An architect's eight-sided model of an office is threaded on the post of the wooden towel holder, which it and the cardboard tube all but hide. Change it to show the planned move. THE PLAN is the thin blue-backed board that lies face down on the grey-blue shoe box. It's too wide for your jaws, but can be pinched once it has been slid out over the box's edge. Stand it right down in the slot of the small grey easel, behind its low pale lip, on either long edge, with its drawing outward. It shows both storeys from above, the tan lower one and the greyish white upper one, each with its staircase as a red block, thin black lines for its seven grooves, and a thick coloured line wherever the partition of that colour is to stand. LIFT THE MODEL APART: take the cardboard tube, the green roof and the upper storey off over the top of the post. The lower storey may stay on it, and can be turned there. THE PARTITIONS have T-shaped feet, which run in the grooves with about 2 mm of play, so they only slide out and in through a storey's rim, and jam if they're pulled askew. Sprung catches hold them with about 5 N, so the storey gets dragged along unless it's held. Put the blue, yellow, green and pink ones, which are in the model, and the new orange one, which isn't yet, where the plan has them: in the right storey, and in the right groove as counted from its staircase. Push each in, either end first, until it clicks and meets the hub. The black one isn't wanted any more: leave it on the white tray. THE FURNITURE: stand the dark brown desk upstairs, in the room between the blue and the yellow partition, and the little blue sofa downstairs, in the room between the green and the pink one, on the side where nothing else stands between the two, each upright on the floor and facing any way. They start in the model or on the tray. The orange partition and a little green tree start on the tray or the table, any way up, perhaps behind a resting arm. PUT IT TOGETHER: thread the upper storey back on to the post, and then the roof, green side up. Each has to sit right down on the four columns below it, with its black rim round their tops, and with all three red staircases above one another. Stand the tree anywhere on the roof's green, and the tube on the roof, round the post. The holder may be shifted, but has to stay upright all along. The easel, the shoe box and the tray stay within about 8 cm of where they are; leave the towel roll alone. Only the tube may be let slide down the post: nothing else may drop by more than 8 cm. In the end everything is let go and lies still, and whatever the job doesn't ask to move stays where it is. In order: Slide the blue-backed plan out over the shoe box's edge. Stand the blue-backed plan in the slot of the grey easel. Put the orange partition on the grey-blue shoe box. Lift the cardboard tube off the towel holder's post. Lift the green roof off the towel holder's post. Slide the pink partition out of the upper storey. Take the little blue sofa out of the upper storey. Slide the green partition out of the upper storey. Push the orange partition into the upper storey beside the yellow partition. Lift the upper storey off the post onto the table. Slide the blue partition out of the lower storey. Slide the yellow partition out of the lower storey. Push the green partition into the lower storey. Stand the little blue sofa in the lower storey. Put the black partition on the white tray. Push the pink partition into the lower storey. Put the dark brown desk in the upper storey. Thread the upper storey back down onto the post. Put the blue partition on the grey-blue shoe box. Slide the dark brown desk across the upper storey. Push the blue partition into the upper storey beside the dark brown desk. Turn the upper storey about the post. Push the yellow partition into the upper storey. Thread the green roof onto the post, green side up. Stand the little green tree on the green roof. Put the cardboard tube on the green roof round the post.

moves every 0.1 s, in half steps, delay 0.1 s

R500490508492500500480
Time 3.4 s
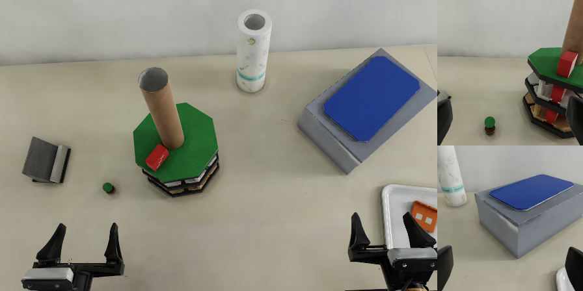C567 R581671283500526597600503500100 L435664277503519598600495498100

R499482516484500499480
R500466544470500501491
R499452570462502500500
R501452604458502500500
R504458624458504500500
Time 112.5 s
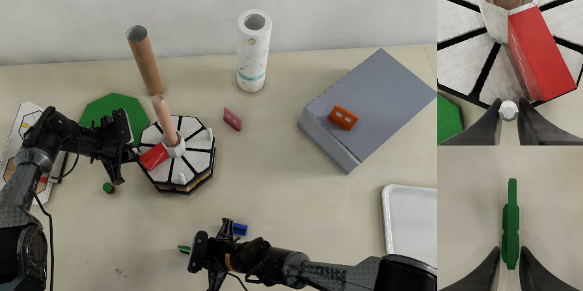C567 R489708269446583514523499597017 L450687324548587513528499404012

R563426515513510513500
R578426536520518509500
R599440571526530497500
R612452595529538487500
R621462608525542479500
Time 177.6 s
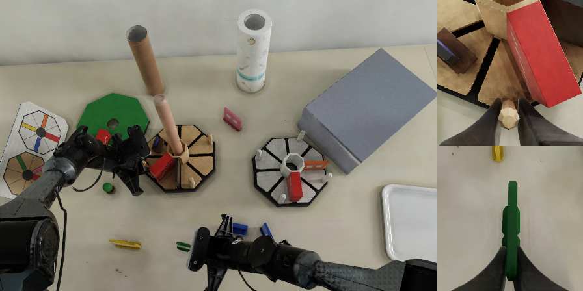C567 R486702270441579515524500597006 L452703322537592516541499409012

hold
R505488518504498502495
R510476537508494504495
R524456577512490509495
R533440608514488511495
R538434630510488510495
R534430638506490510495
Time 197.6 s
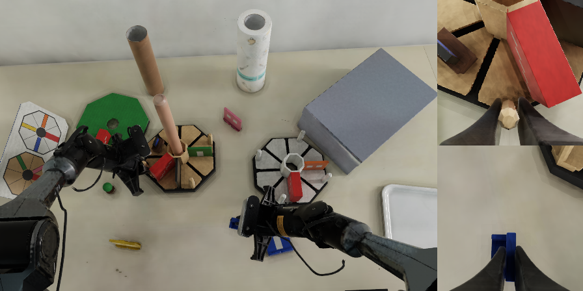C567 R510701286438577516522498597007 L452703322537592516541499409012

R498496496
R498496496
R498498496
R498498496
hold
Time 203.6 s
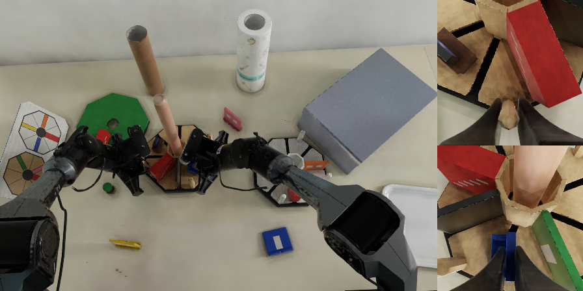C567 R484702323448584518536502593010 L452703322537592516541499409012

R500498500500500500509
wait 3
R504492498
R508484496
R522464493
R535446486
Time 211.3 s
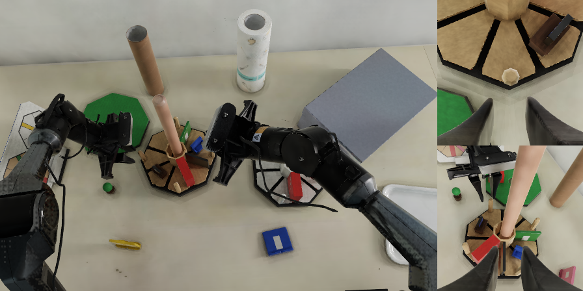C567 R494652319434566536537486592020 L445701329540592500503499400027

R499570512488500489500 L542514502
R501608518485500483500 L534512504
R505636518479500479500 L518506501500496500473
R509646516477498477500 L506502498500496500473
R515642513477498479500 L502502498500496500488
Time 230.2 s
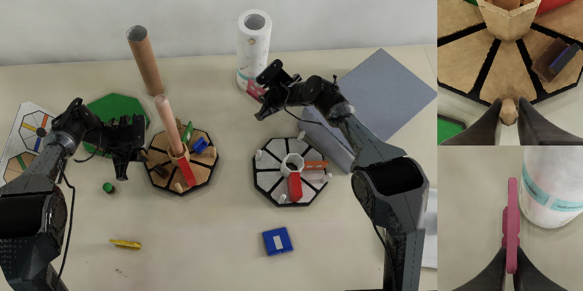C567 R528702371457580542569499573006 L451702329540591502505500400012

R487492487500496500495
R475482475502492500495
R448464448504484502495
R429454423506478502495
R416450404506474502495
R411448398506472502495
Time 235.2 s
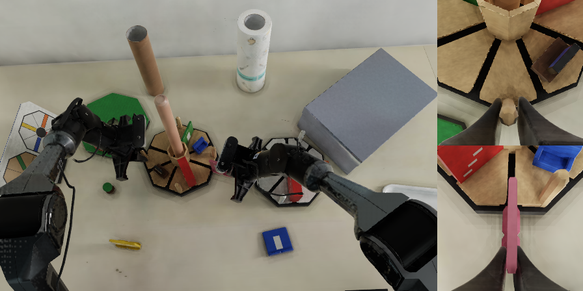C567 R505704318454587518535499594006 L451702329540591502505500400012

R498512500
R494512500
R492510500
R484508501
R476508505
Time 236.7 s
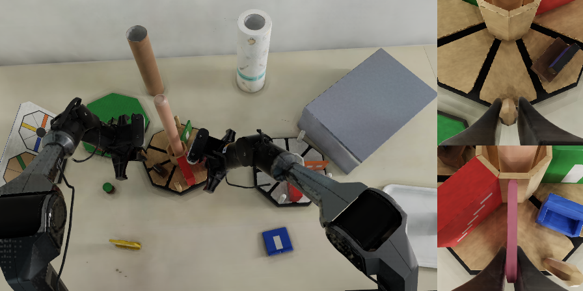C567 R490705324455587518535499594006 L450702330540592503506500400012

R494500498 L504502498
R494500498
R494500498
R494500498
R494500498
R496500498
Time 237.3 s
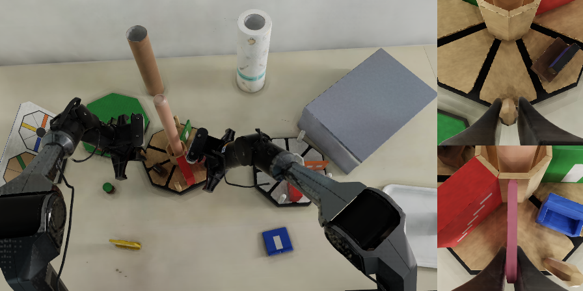C567 R489705324455587518535499594006 L450702330540592503506500400012

R496500498
R496500498
R496500498
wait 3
R498500500500500502514
R498500500500500502511
R502500500500500502505
R510498506
R512498507
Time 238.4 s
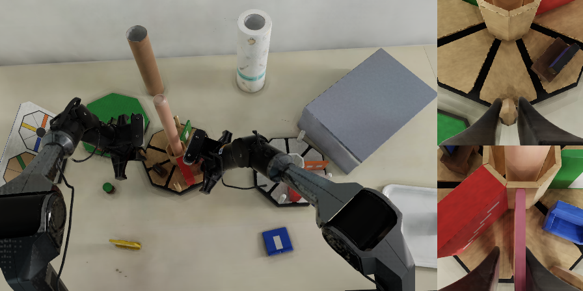C567 R487706324453587517535500594017 L450702330540592503506501400012

R510500502
R514490501
R520480497
R532454491
R543430486
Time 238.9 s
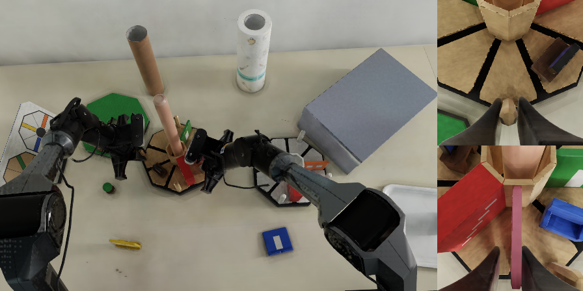C567 R490701323453586518535500594017 L450702330540592503506501400012

R541432484 L502500498498500500516
R539444486 L500500498498500500516
R527472487 L496486498498500500511
R520492491 L488458503
R514500493 L478426505506494498500
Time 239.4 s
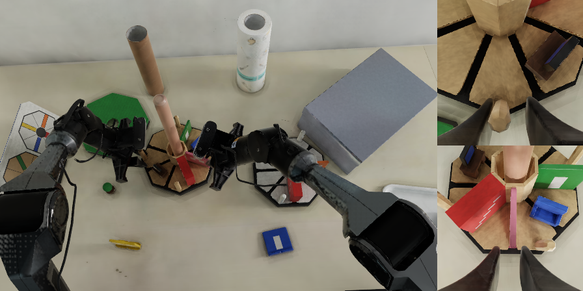C567 R494692322452586518534499594017 L450705327539592498503496400027

R512502495 L468398507510490496500
R510500494 L472394501514474495521
R510500494 L482406491514460493521
R508500496 L499432478513442489510
R506500498 L511454472513430485500
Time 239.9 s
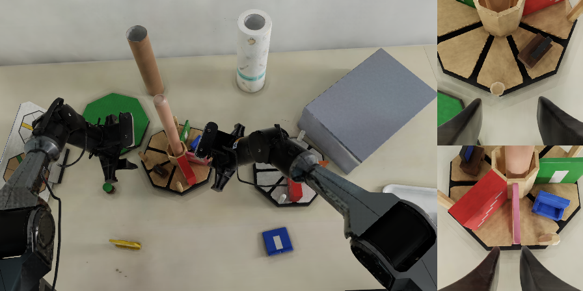C567 R495693322453587517534500594017 L447692323540591507518499402047

L517468477513424483500
L523476481515422481500
L529482485513422481500
L537486486513424481500
L530484493511438484500
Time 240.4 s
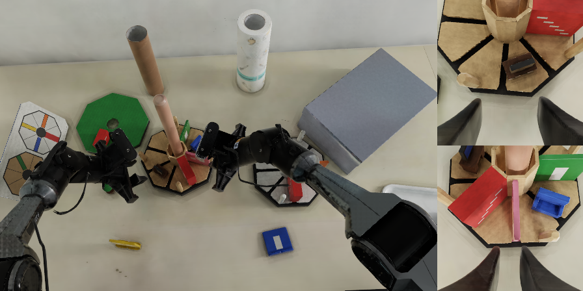C567 R495693321453587517534500594017 L452694315539587529562499422048

L522482499511450486500
L510476510510468490500
L501472516510480492500
L499470518510488494500
L499470516510492496500
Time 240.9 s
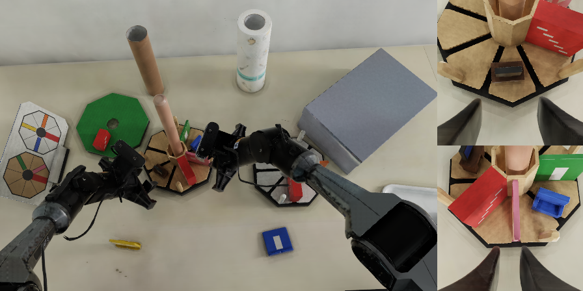C567 R495693321453587517534500594017 L455695313536586537575497434048

L499470516508492496500
L499470516508492496500
L499476514506494496500
L499482512506496498500
L500488510
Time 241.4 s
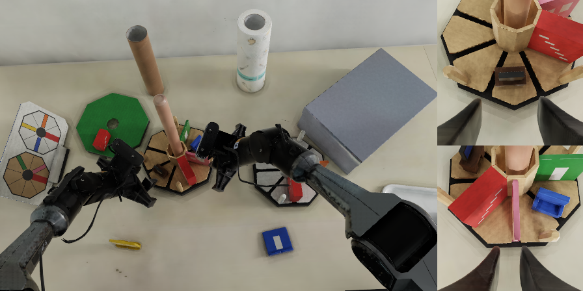C567 R495693321453587517534500594017 L455692313536584540577498436048

L498492506
L500496504
hold
hold
hold
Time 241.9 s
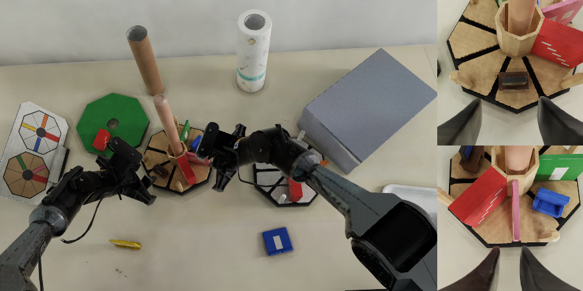C567 R495693321453587517534500594017 L455691314535584542578498437048

hold
L508510504
L516518509500496502500
L525536515
L531554519496494502500
R516500499502510502516 L529562523496496502500
R534500498506520506516 L525562525
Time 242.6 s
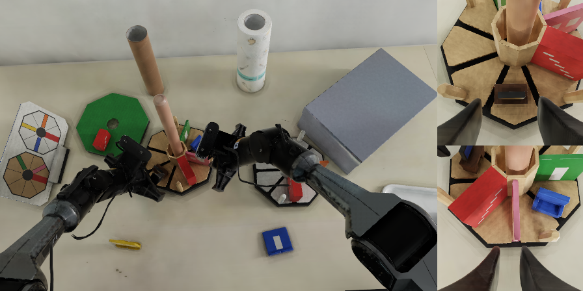C567 R496693321454587517535500594026 L460697318534584543580499440048

R560496491513540515507 L517552521
R579490486521556523500 L513542515
R585484476527566527500 L506524506498502502460
R588478468531570529500 L502510498498504502460
R590476462531572527500 L500506494498504500466
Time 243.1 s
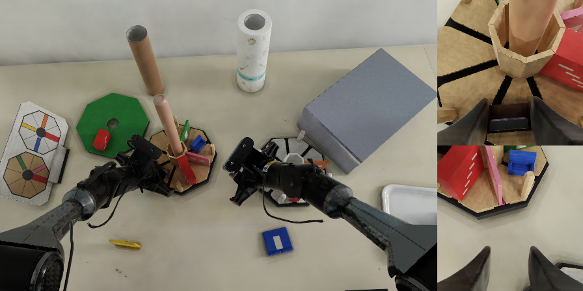C567 R513692314455578544565495575033 L461703322532584544581500441035

R596478454531572527500 L500508492498504500466
R610484455529574523500 L500498492498504502466
R620490457529574521500 L502492492
R618500463527574517500 L500470492
R614508467523576517500 L502450494
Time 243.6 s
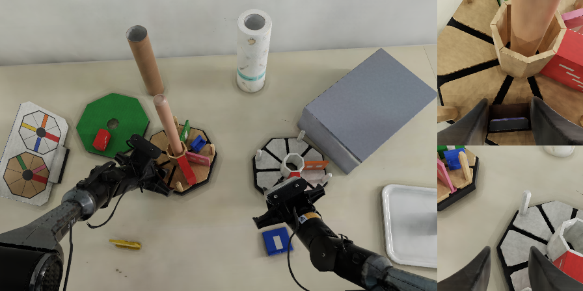C567 R535690303475560576594496534033 L461701321532584544581500442035

R585510478517564513500 L504432494
R561514485514552507500 L502426492
R534512494508530500500 L500440492
R518508497504516498500 L498454490
R510504500502506496500 L498478490
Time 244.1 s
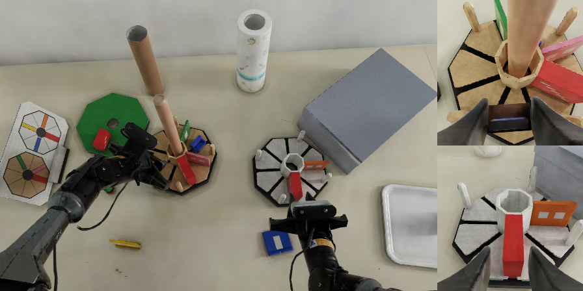C567 R546692299497553585600501503033 L462687322533583544580500440035

R506502500 L496492492
R504502500 L496502494
R504502500 L498502494
L498502496
L498502496
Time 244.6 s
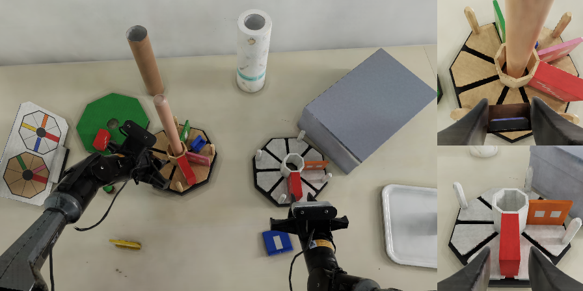C567 R547692299499553585600500501033 L462686321533584543580499440035

L498502496
hold
hold
hold
R497506512
R497512522
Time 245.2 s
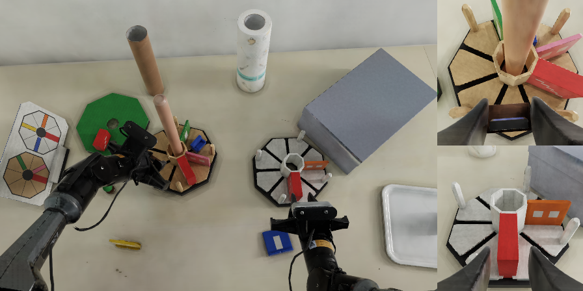C567 R547692299500553585600499501033 L462686321533584542580499440035

R494522540498498502500
R490528552
R487532555496496504500
R486534553496496504500
R500500500500500500500
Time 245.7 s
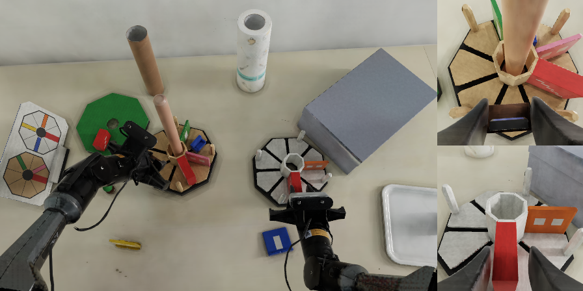C567 R548696306502552585600497500033 L462686321533584543580499440035

R500500500500500500500
R500496490
R510500500
R506498500
R506498500
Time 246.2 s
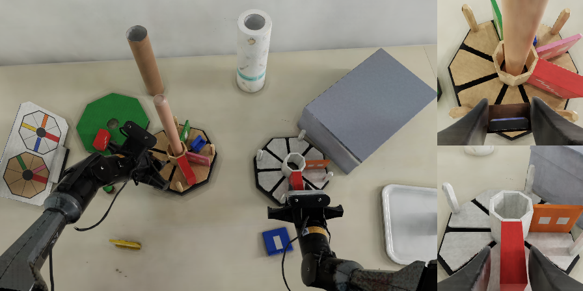C567 R547696306501552585600497501033 L462686321533584543580499440035

R508496504496498500500
R510494510490496502500
R507498520484494503500
R499504528482492503500
R493510530486492503500
R489514528490494504500
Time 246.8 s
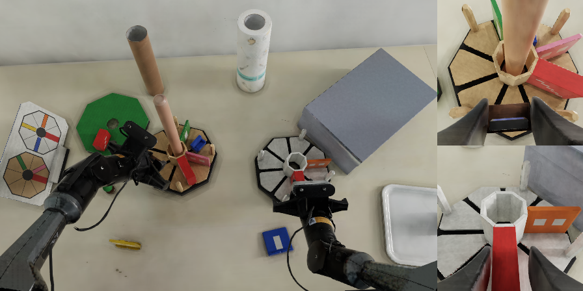C567 R550697310500560580600497501033 L462686321533584543580499440035

R489512520494496504500
R489514514
R492510508
R492506504
R490504502498496502467
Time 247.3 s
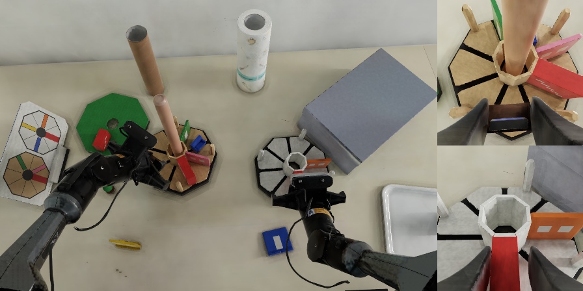C567 R549699313499561579600498502033 L462686321533584543580499440035

R490504502498496502467
R490504502498498502479 L482500493498502500490
R490504500498498502479 L463498486498506500490
R492494500498498502479 L427492469498514498490
R494484500 L400486451496520496490
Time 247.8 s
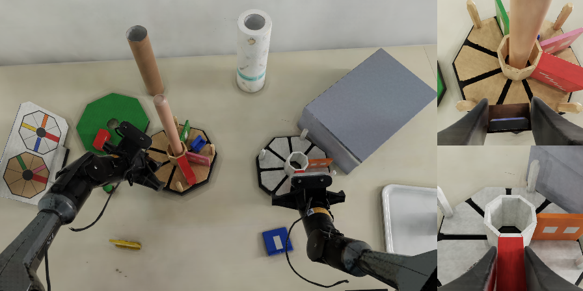C567 R549699313499561579600498503022 L456685319533585542578500437035

R494466500 L395474439504528490490
R492446500 L401464431513532487490
R494444502 L433464443517528485490
R496448504 L458466456517522487490
R496466504 L485480475510514490490
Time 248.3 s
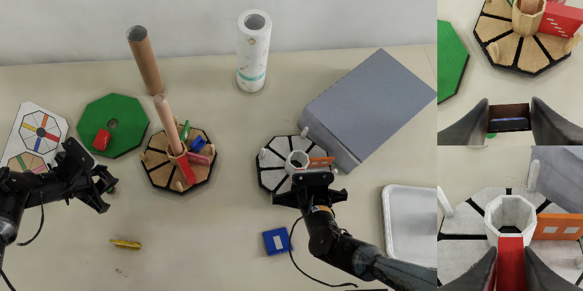C567 R549693312499563578600498503022 L435679308545579541566501425035

R494476506 L499490488504506492490
R494482506 L504498494500502494490
R494482506 L506500498
R494482506 L506500498
R494484506 L506500498
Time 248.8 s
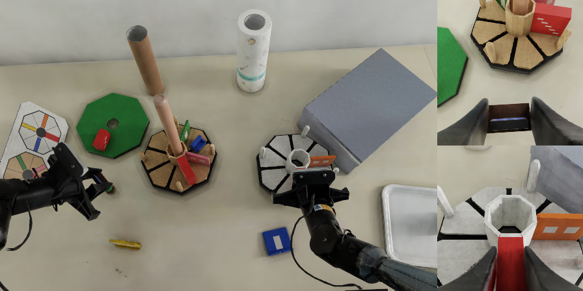C567 R548691312499563578600497504022 L435677307548578541564501423035

R496486506 L504500498
R498492504
R500496502
hold
hold
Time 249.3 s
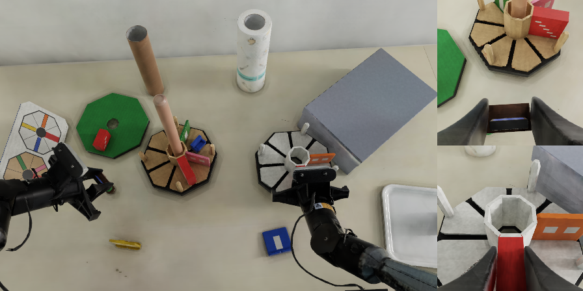C567 R548690313498562579600499504022 L436677306549577541564500423035

hold
R485494511500490500490
R473486523500480500490
R448464544502460500490
R429446561504444498490
R431422569504440496490
R441408569504444496490
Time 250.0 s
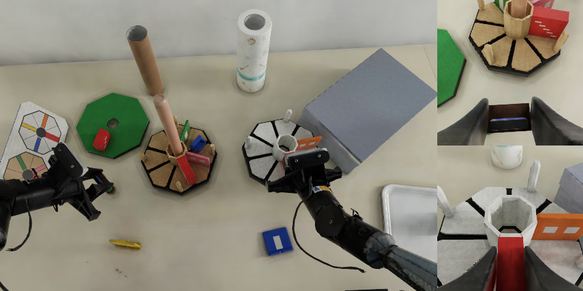C567 R538682323477561576596501528022 L436677306549577541564500423035

R461396560504454494490
R477390555502462494490
R490386544500474494490
R500382538496484492490
R501380528496492494490
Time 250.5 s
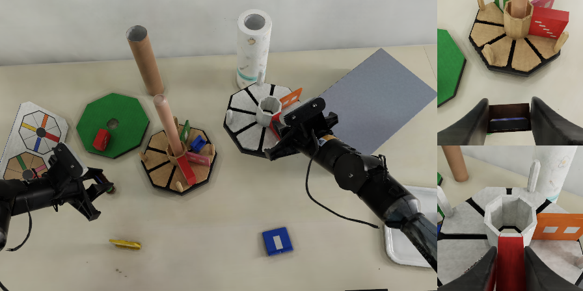C567 R533658336459560569586499552022 L436677306549577541564500423035

R497378522
R485380515
R475384511
R456396502496502502490
R436406495
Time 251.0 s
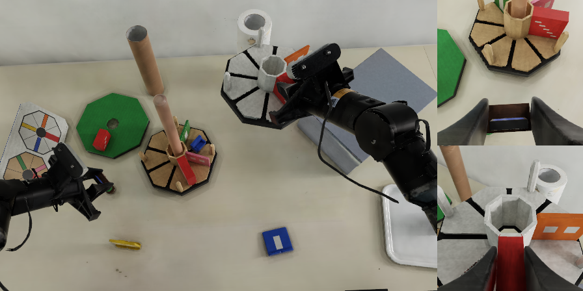C567 R530630340459559569585498553022 L436677306549577541564500423035

R413422486496500504490
R401434481498498504490
R389452475500496504490
R383466471500496504490
R379480464500494504490
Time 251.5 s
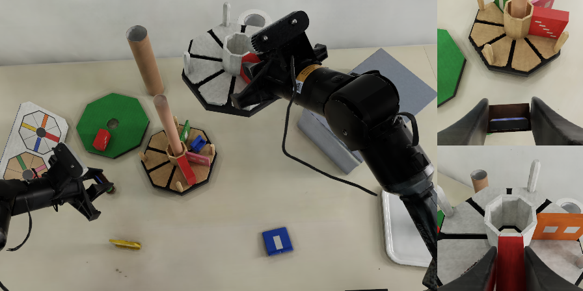C567 R509614335455558568583500555022 L436677306549577541564500423035

R378488460500494502490
R378498454502492502490
R380502450504492502490
R404506458504494500490
R427508469504496500490
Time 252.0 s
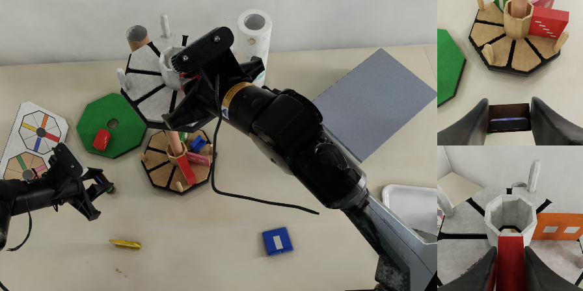C567 R484612325449556565579500561022 L436677306549577541564500423035

R459506484
R482504495
R492502502
R494502502
R494502502
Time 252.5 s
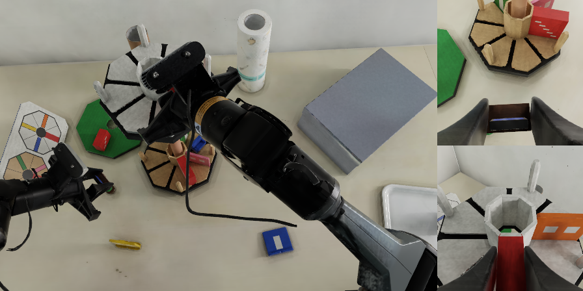C567 R480613323449556565579499562022 L436677306549577541564500423035

R494504502
R496502502
R494502500
R494500500
R496500500
